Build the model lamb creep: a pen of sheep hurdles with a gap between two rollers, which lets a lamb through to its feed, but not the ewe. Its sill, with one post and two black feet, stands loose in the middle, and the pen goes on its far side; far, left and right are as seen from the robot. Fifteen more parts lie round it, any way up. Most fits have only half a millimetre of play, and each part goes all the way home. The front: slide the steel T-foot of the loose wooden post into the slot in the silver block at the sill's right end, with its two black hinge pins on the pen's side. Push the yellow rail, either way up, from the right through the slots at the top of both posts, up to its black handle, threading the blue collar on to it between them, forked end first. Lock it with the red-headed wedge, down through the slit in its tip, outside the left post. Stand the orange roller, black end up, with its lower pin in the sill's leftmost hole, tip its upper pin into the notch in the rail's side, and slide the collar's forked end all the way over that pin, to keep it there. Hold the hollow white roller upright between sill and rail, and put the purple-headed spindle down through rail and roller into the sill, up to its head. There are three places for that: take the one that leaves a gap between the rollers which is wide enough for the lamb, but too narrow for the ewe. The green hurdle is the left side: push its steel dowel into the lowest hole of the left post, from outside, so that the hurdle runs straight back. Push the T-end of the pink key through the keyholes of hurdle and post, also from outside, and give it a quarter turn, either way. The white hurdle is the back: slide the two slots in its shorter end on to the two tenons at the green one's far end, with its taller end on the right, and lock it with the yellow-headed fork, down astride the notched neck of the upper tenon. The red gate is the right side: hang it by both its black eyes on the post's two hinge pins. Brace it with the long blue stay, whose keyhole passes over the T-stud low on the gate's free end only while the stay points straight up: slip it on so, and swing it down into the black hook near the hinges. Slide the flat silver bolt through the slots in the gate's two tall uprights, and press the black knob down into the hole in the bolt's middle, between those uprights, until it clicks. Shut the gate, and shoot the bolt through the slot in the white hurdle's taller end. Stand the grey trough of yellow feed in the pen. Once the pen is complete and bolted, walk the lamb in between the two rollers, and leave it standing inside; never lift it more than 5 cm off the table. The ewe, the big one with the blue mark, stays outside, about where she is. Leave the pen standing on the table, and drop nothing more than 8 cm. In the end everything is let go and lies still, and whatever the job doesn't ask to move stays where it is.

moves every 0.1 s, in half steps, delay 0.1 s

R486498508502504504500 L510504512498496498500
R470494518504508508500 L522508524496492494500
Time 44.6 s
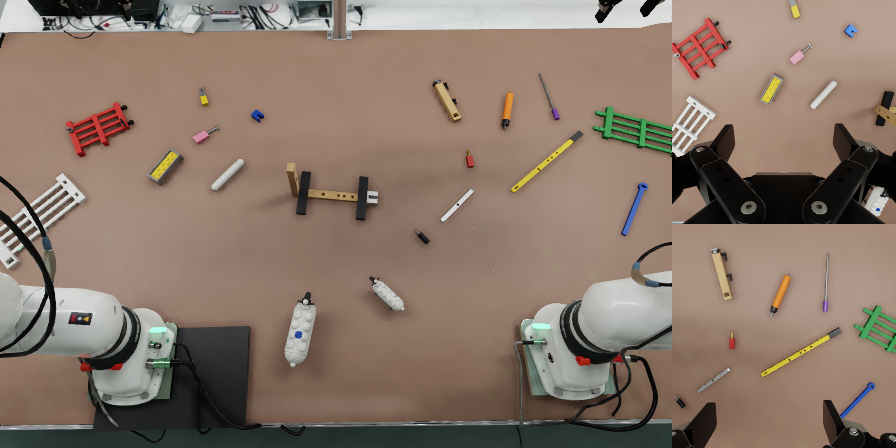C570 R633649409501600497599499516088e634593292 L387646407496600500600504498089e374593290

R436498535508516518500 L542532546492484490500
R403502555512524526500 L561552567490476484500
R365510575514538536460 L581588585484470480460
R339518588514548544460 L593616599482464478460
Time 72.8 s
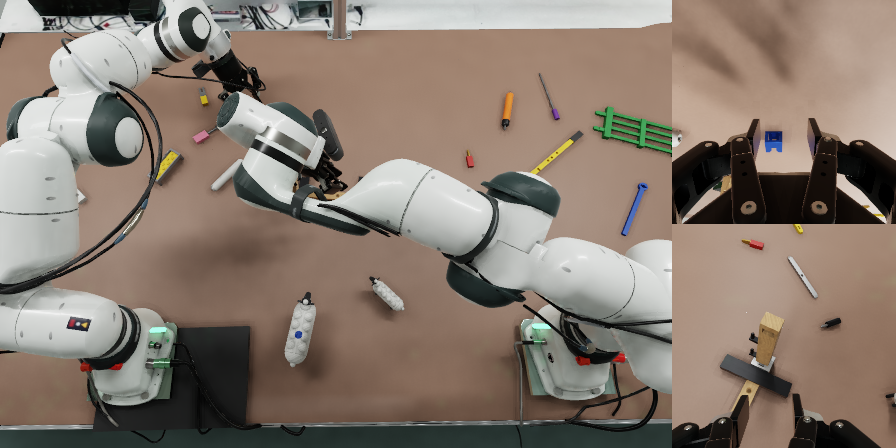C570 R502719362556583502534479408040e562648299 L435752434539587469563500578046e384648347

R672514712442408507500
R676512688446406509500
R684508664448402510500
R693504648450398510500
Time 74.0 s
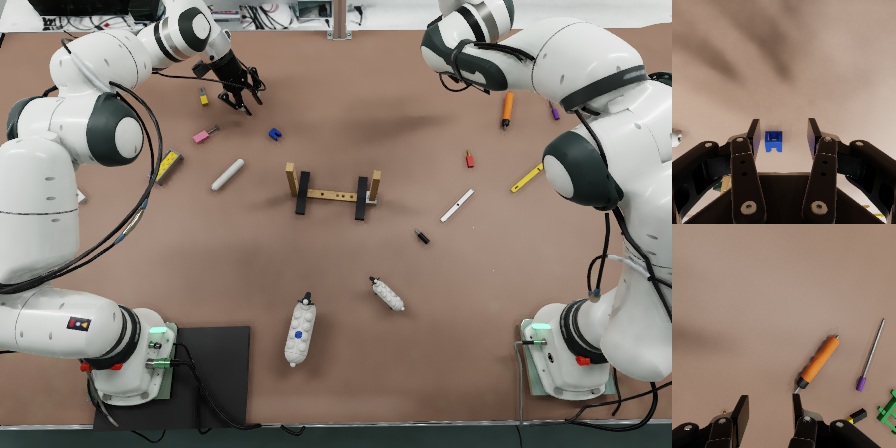C570 R594720435539592504580464548040e600619323 L435752434539587469563500578046e384648347

R718524480466382502500
R710526464466382500500
R699528446470380498500
R689528434472380496500e606440455
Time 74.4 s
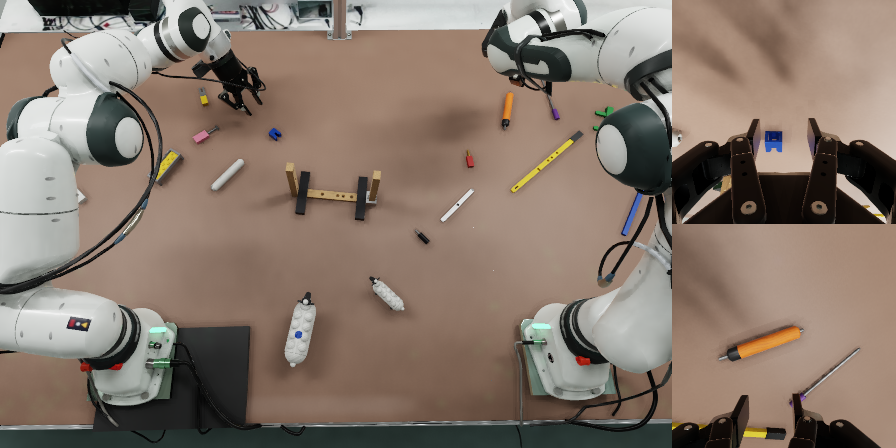C570 R629723436534594507542478588040e615611322 L435752434539587469563500578046e384648347

R675532420474380494500
R663536408476378494500
R647546397478380492500
R635556389480380490500
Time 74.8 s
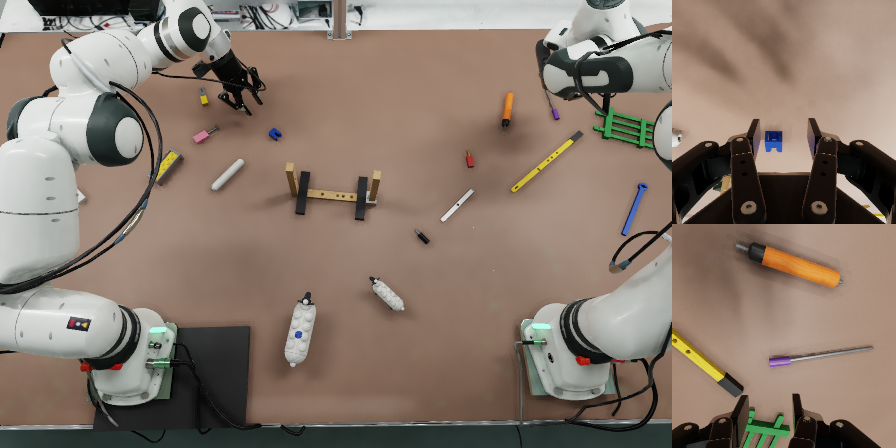C570 R658728428530594513487490599040e629605319 L435752434539587469563500578046e384648347

R601586407486402490500
R571612429490422490500
R534610456494450492500
R510602480496466494500
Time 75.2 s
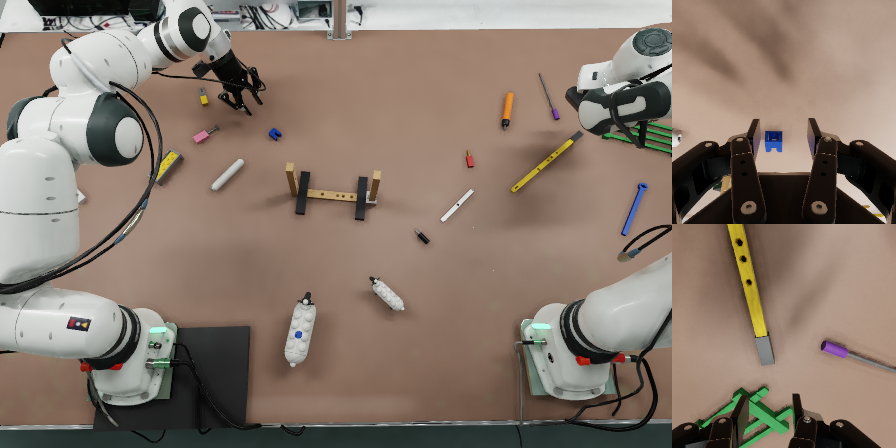C570 R677739416527594519447498585040e637604317 L435752434539587469563500578046e384648347

R500584496496478496500
R500568502498482498500
R502544504498486498500
R506526506500486496500
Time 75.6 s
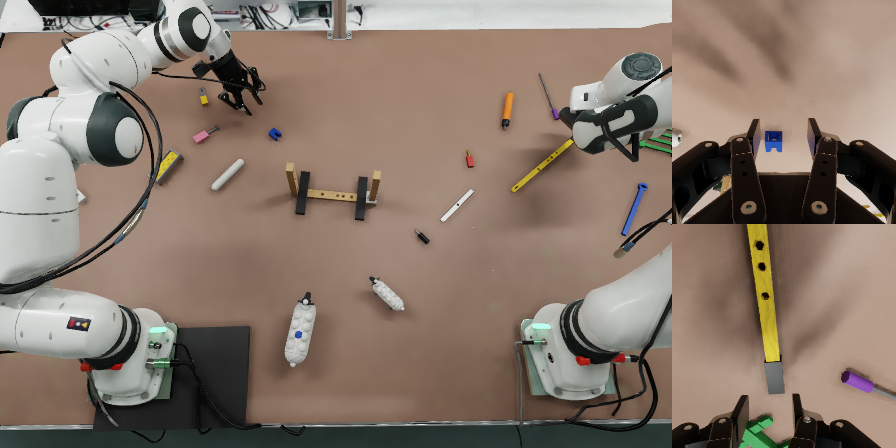C570 R677750414526594520442499581040e638608323 L435752434539587469563500578046e384648347

R506514506500488496500
R504510506500488496500
R504510504500488496500
R504510502500488496500
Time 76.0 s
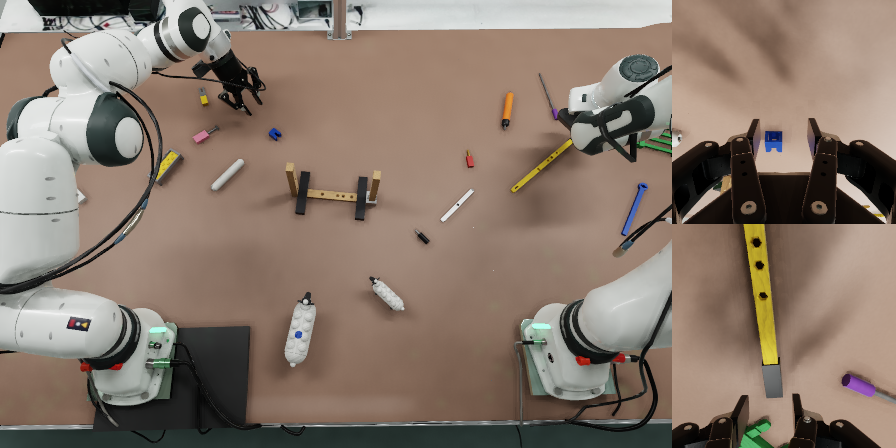C570 R677751415526594520441499581040e638609324 L435752434539587469563500578046e384648347

R504512500500488498500
R506510498500492498500
R506506498
R504502498
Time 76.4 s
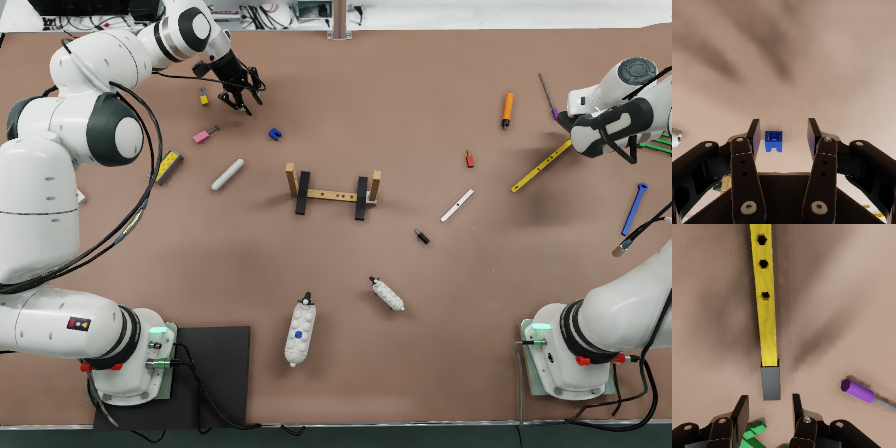C570 R677753415526594521437500578040e638610325 L435752434539587469563500578046e384648347

hold
R500496500
R500496500
R500496500
R500496500
R500496500
R500496500
R500496498
R498496498
R500508500
R502518500
R502530500
R504540502
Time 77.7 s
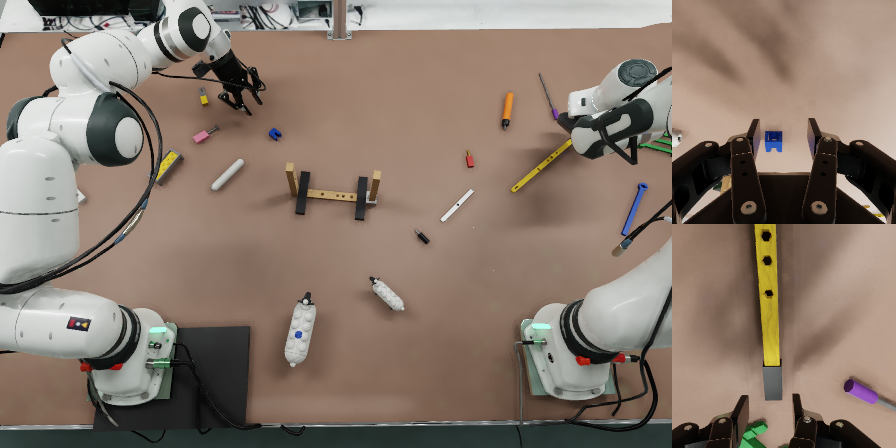C570 R678753415526594521437500577040e639610326 L435752434539587469563500578046e384648347

R504544502
R506544504
R506534506
R506526508
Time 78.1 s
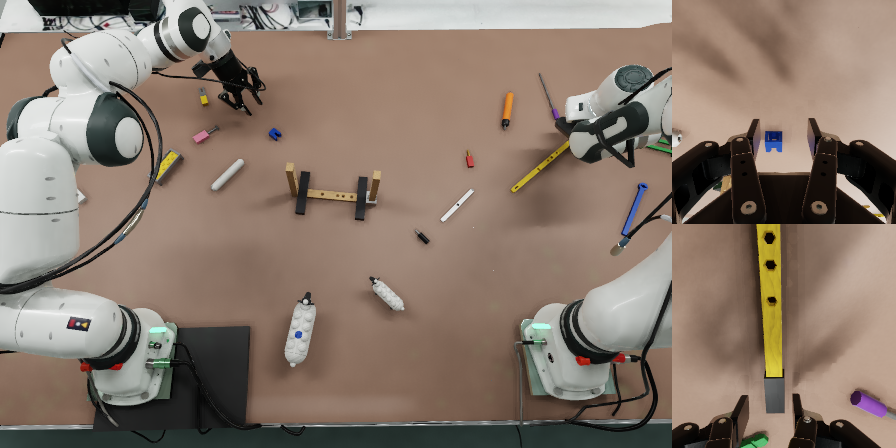C570 R678757414526594521436500577040e639612328 L435752434539587469563500578046e384648347

R504520508
R502516508
R502516508
R502516506
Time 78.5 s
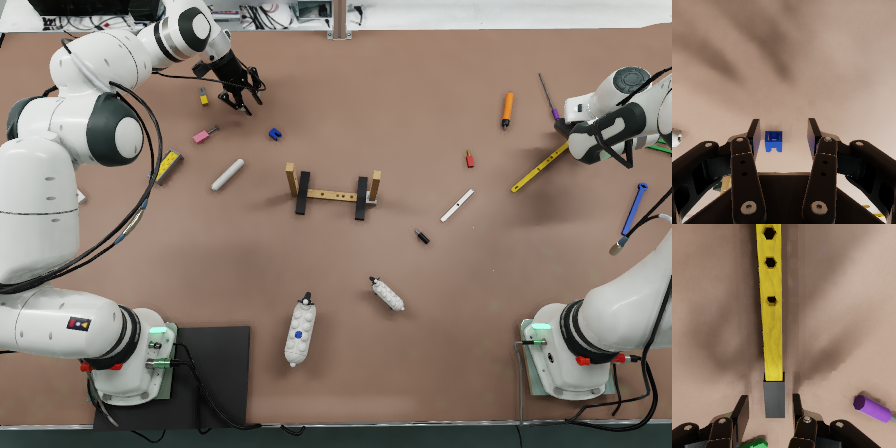C570 R678759415526594521436500577040e639614329 L435752434539587469563500578046e384648347

R502516506
R502518506
R502518506
R502516506
R502514504
R500508502
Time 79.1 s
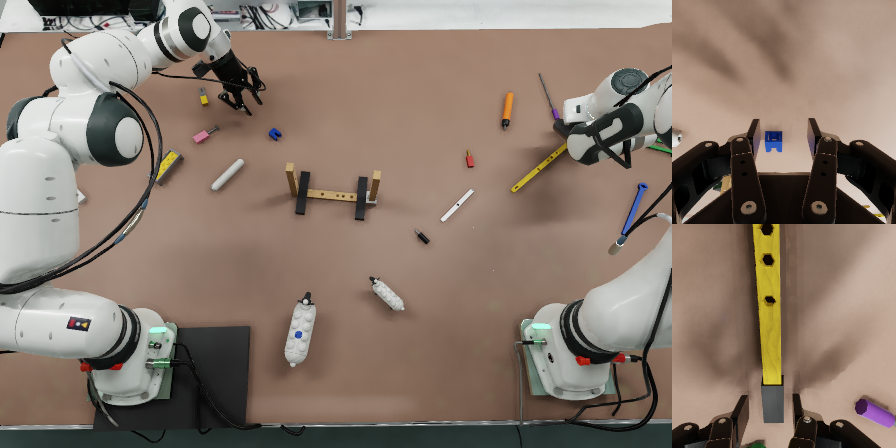C570 R679761415526594521436500577040e639615331 L435752434539587469563500578046e384648347

hold
hold
R500496500498500500460
R500496498498500500460
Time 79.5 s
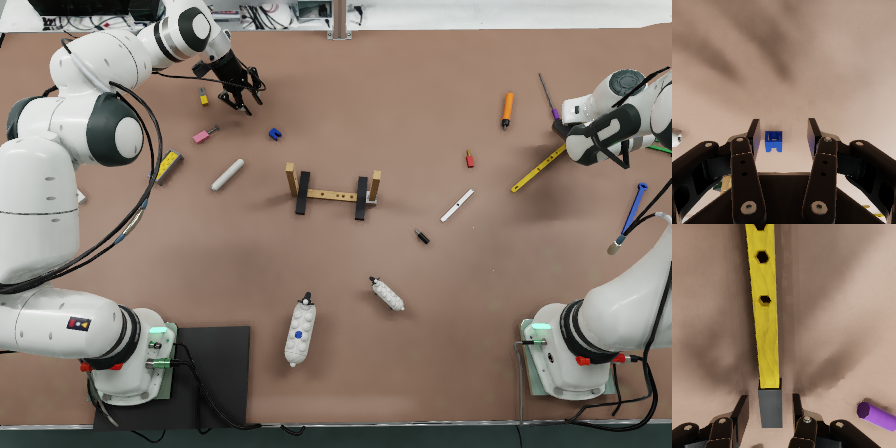C570 R679762416526594521437500578040e639616332 L435752434539587469563500578046e384648347

R498496498498500500460
R498498496498500500475
R498498496498500500482
R498498496498500500482
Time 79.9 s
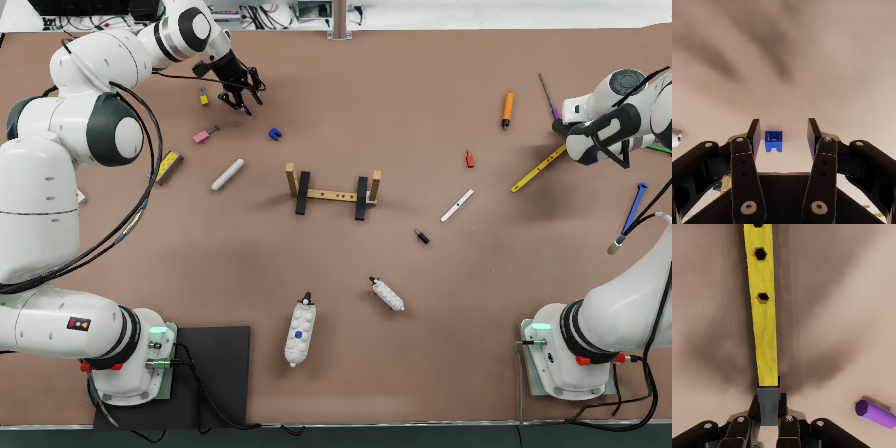C570 R679762416526594522437500578018e639616332 L435752434539587469563500578046e384648347

R498498494498500500482
R498498496
R498498496
R498498496
R498498496
R498498496
R498498498
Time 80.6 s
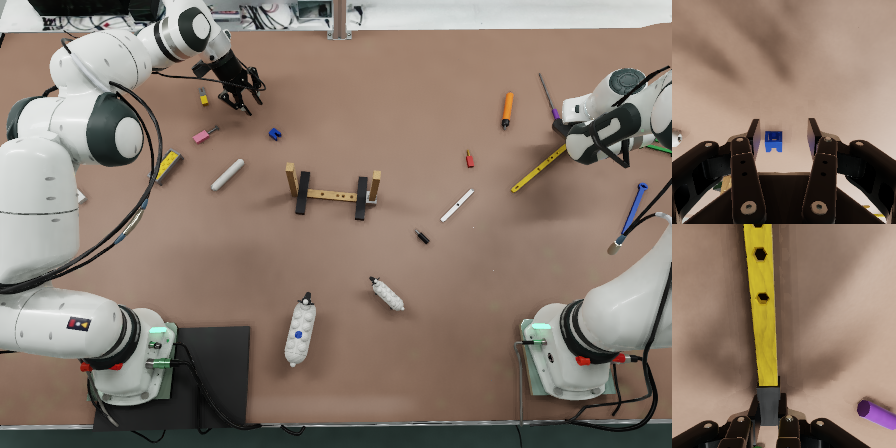C570 R679762416527594521437501578018e639616331 L435752434539587469563500578046e384648347

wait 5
R498480498 L512494488
R498462496 L522488474
R476436478500506502490 L545478446500502500500
R454418458500510502490 L561470421
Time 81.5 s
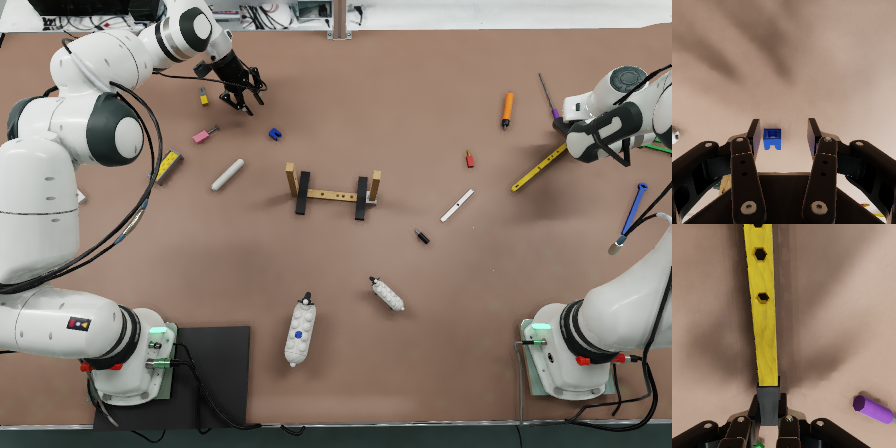C570 R679759416527594521437501578018e638614329 L437752433540586468563500577046e385647346

R409414419498522504490 L567472407502504504500
R369416387498534504490 L565478401
R343422364498544504490 L543498420
R331426352500550504490 L521518442
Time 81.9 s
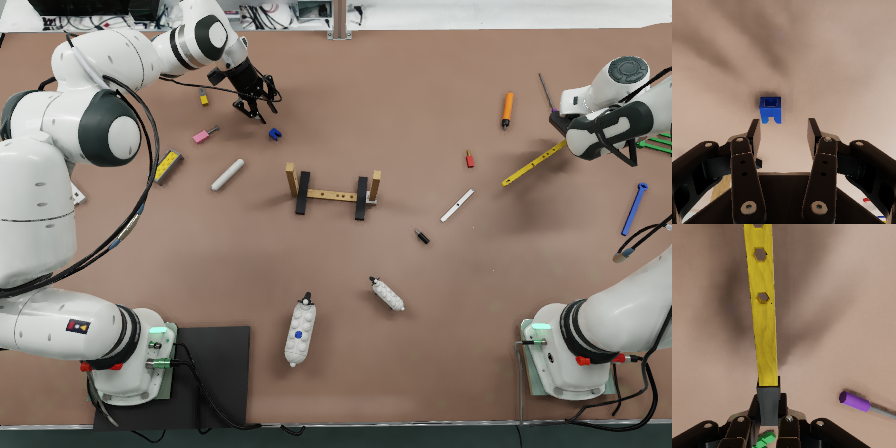C570 R667748407528595516446501584018e635604318 L448750423538586467566500576046e388640343

R335426350500552504490 L500518464
R341426354502554504490 L492512478
R347426361504556502490 L492502486
R347428365504556500490 L494494492
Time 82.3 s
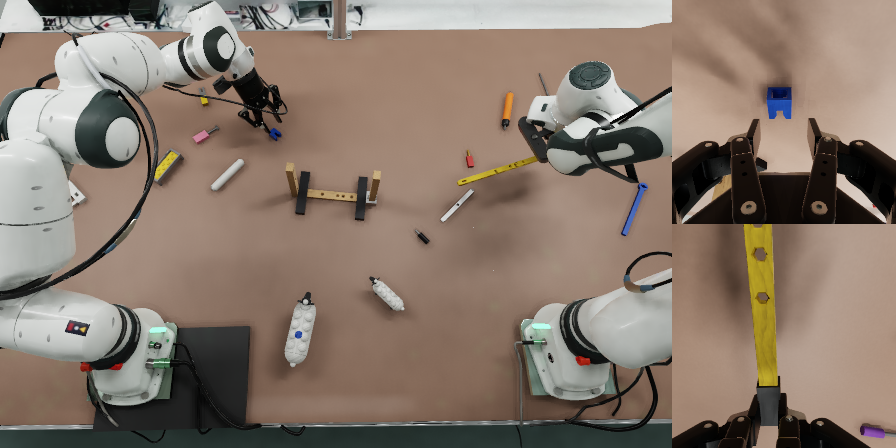C570 R642738386530595506470503595018e632594298 L450753419537587466566501575046e389637341

R353438375506552500490 L494492492
R357448383504548500490 L496492492
R377466401504540502490 L496492490
R393478417504534502490 L496494488
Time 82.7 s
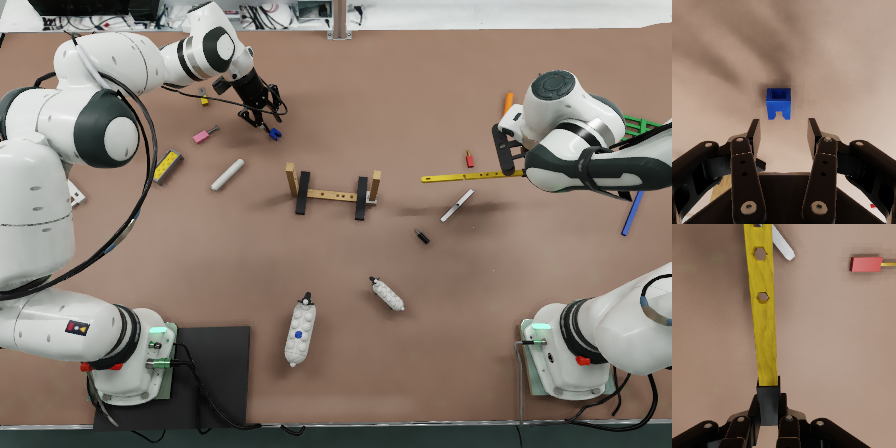C570 R620729367533594500494502600018e635591282 L450753419537587468565500576046e389636341

R413490439502526502490 L494498490
R424498453502520502490 L496500494
R434500471502516504490
R440500483502512504490 L504504502
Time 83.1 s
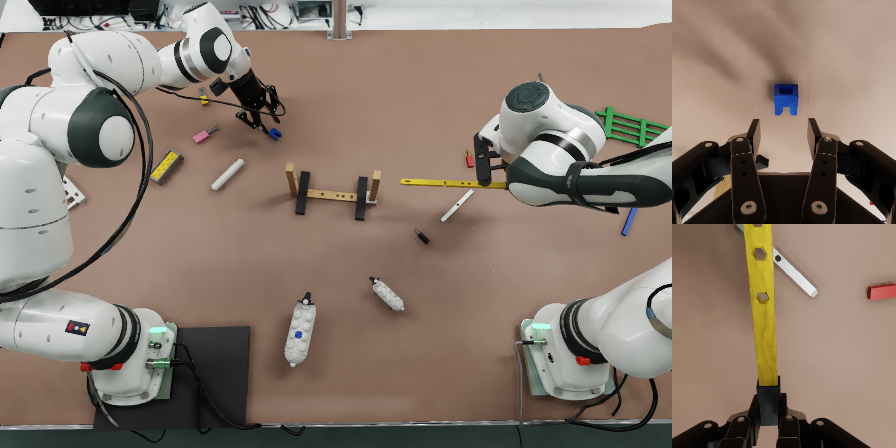C570 R608727357534594497505501600018e636590278 L449752417538587468564500577046e389634340

R448500492502510504490 L504504504
R454498500500508502490 L504504504
R458498504500508502490 L504504504
R460498508500506502490 L504504504
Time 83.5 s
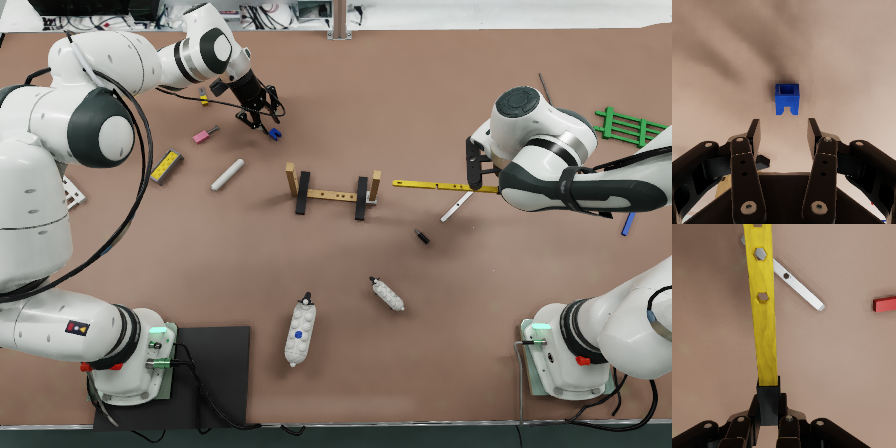C570 R604727354533594497507501600018e635590278 L449752417538587468565500576046e389634340

R466500510500506502490 L502502504
R470502510500506502490 L502502504
R474504510500506500490 L502502504
R476504510500506500490 L502502504
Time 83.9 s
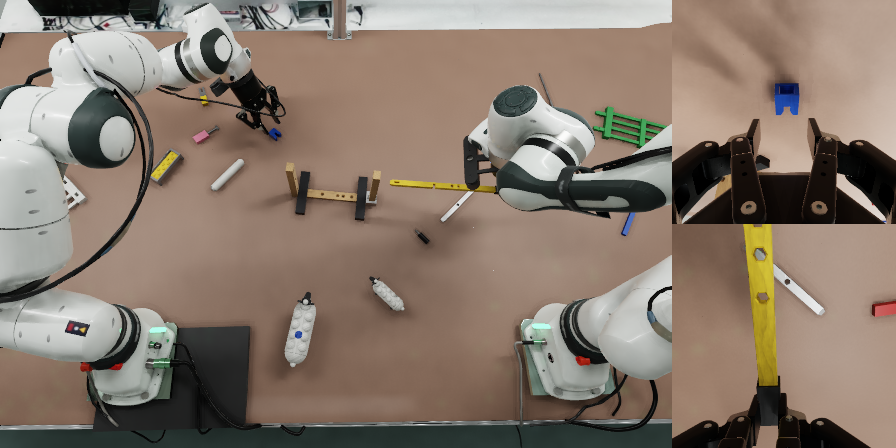C570 R602726354533595497507501600018e635590278 L450752417538587468565500576046e389634340

R476504510500506500490 L502502504
R476504510500506500490 L502502504
R478506510 L502502504
R486506508 L502502504
R494506506 L502502504
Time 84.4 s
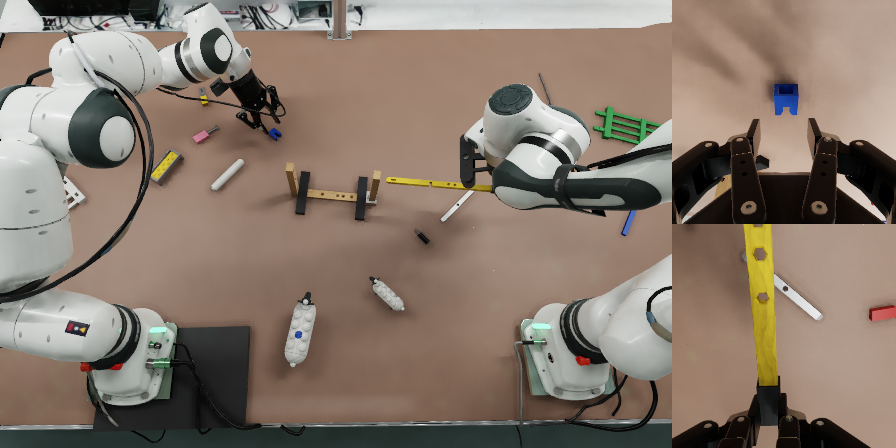C570 R599726355532595496509501600018e634590279 L450752417538587468565500576046e389634340

R500504504
R504500502
R504498500
R502496498
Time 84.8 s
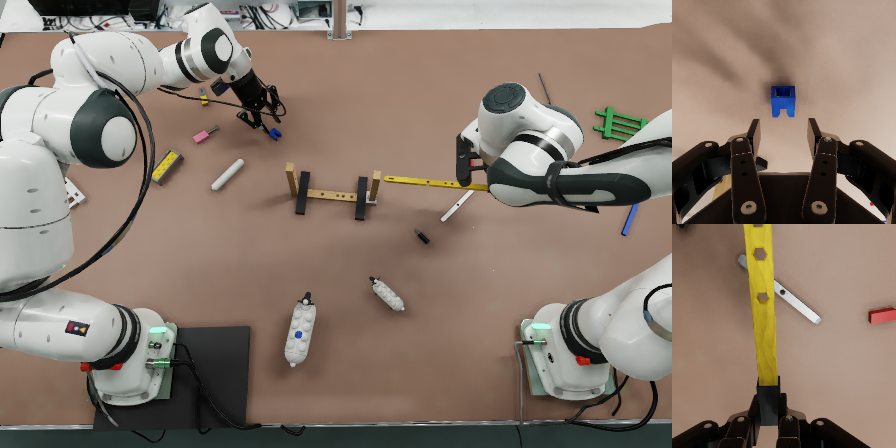C570 R599727356533594496510501599018e632591281 L450752418538587468565500576046e389635340

R502496498
R500496498 L498498496
R500496498 L498498496
R500496498 L498498496
R500496498 L498498496
R502496498
R502496498
R502496498
R502498496
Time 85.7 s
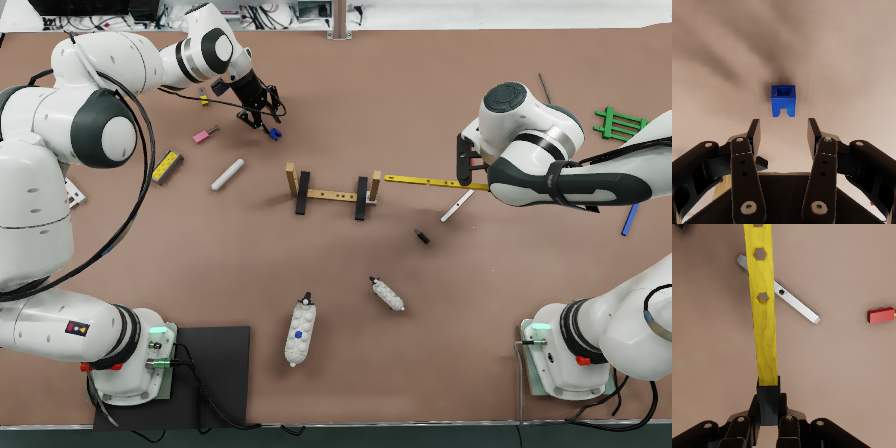C570 R599727356533594496511501599018e632591281 L450752418538587468565500576046e389635340

R504500496
R504502496
R504502496
R502502496
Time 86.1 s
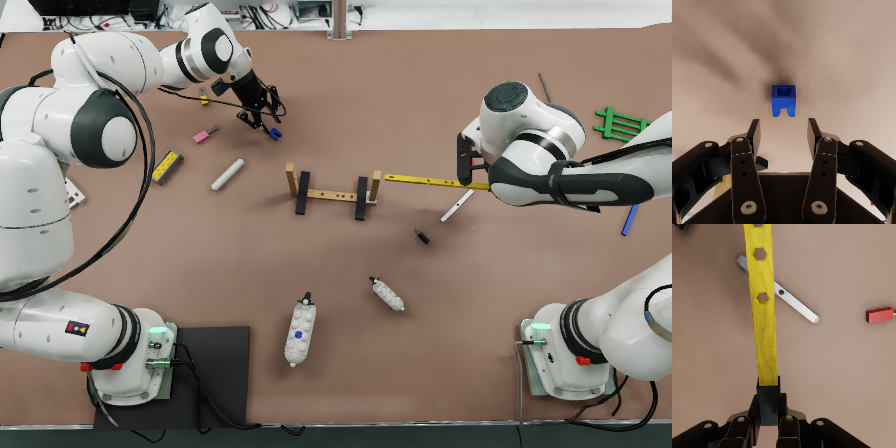C570 R599727356533594496511501599018e632591281 L450752418538587468565500576046e389635340

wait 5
R498502502
R496502502
R494502502
R494502504
R494502504
R492502504
R492502504
R490502504
R490502504
R490502504
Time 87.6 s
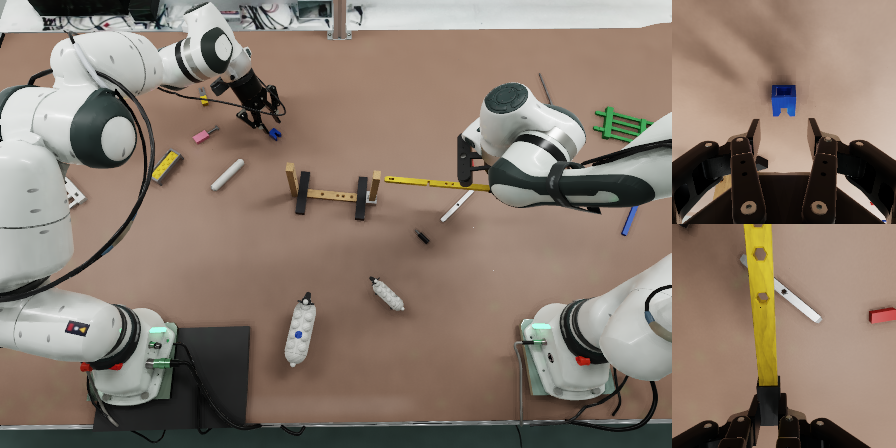C570 R599727355533594496510501600018e633590280 L450752418538587468565500576046e389635340

R490502504
R490502506
R490502506
R490502506
R492504506
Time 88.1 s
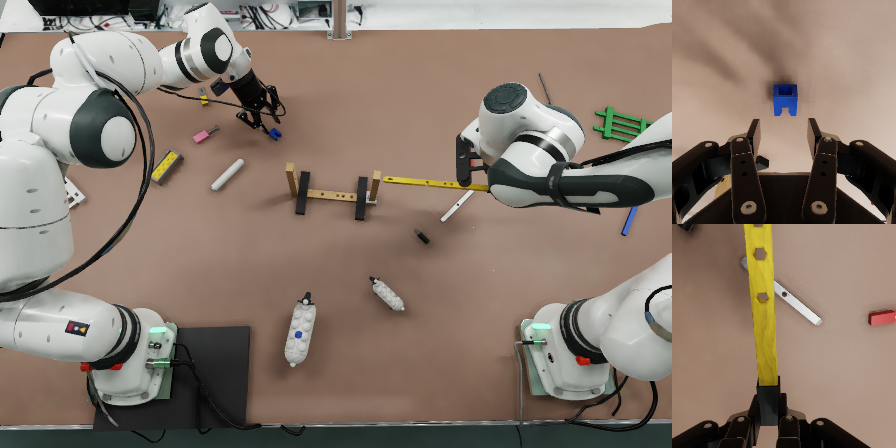C570 R598726355532595496510501600018e633590280 L450752417538587468565500576046e389634340

R494506504
R496506504
R496508504
R496508504
R496508504
R498506504
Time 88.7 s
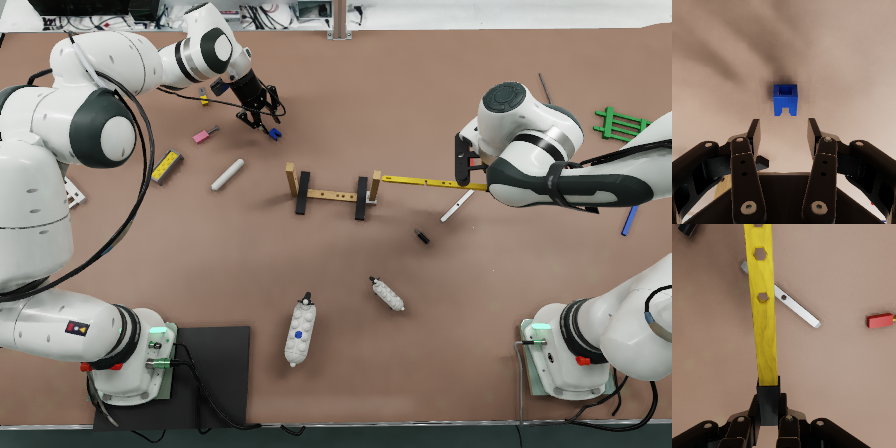C570 R597726355532595496510501600018e632591281 L450752417538587468565500576046e389634340

R498506502
hold
hold
hold
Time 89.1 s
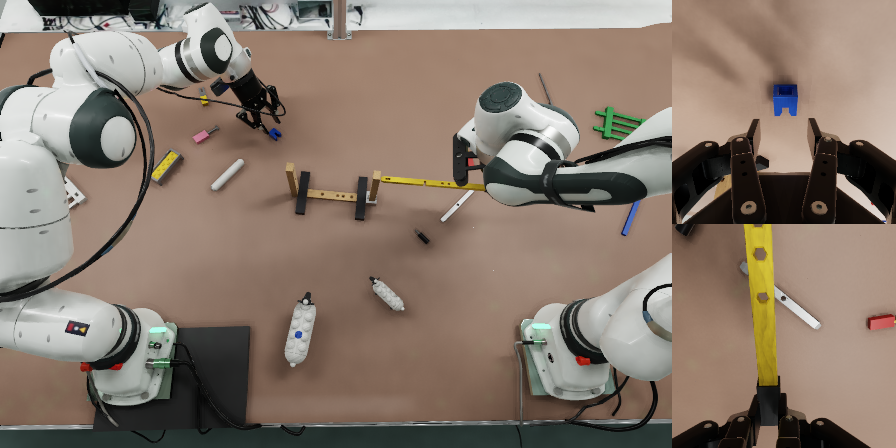C570 R597727356533594496510501600018e631591282 L450752417538587468565500576046e389634340

hold
hold
hold
hold
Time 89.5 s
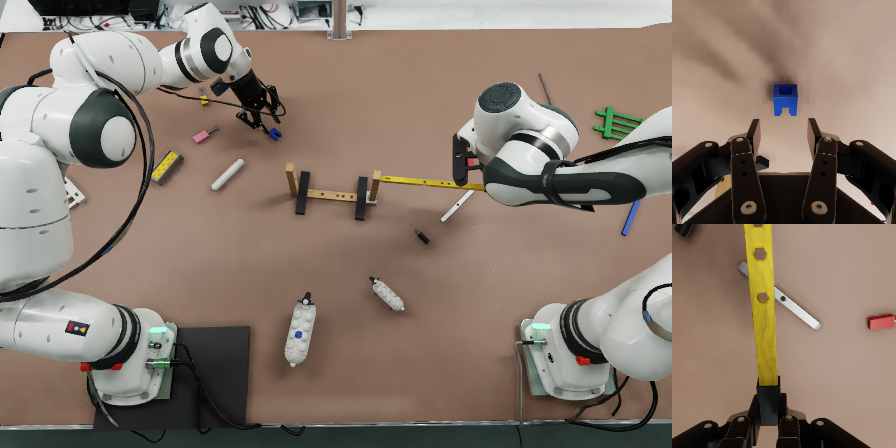C570 R597727356533594496510501599018e631591282 L450752417538587468565500576046e389634340

hold
hold
hold
hold
hold
R500500500
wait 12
R500500498
R498500500
hold
hold
R496500500
hold
hold
R496500500
R496500500
R494500502
R492500502
R490500502
R490500504
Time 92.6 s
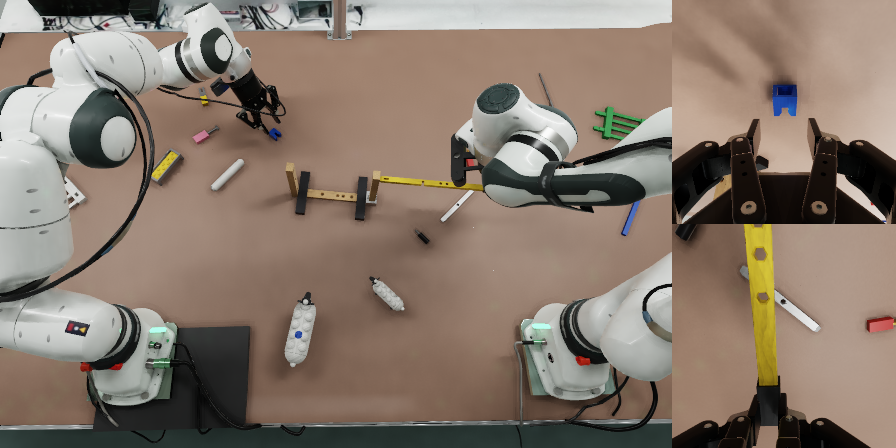C570 R596727356532594496510501600018e631591282 L450752417538587468565500576046e389634340

R488500504
R490500504
R490500504
R492500504
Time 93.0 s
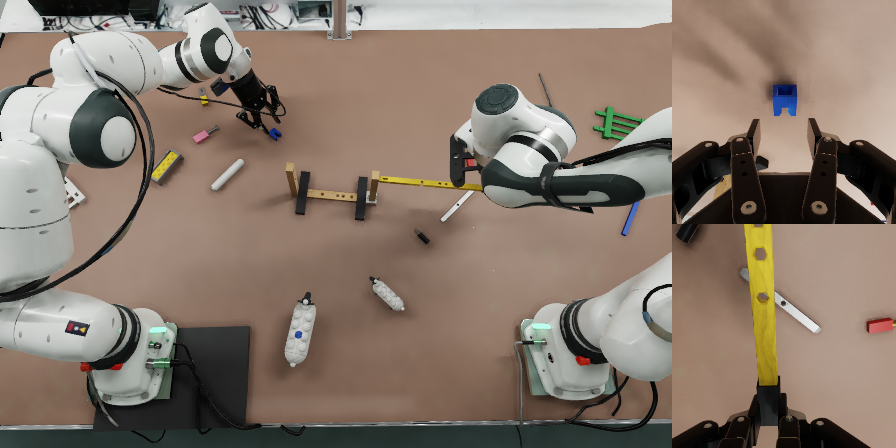C570 R595727356532595496510500599018e631591282 L450752417538587468565500576046e389634340

R492500504
R492500504
R496502504
R500504504
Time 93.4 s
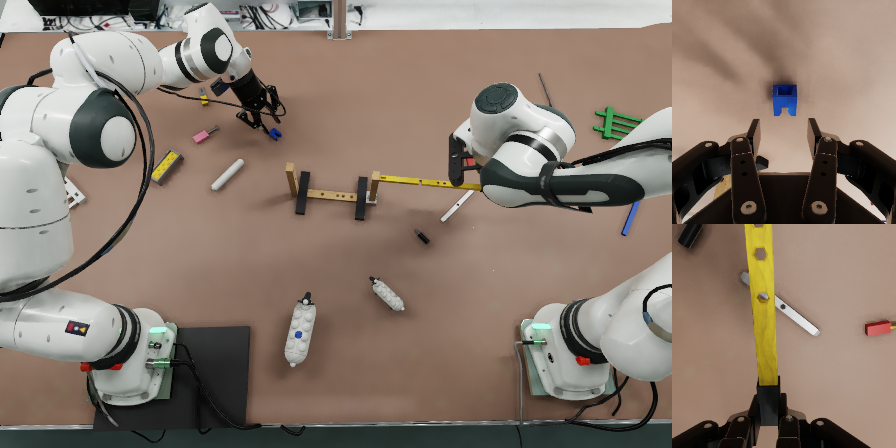C570 R594727356532595497510500599018e630591282 L450752417538587468565500576046e389634340

R502504502
R502504500
R504502500
hold
